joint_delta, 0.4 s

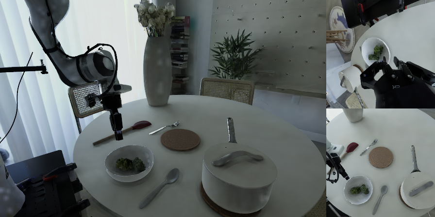R joints 22 7 -2 -144 -33 132 54, 393 58 95, -8 -46 -88, 13 88 -47, 34. Camera 173 -576 487, 52 76 -39, 82 -57 -1

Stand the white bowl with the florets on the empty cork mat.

R488574476505437573536499
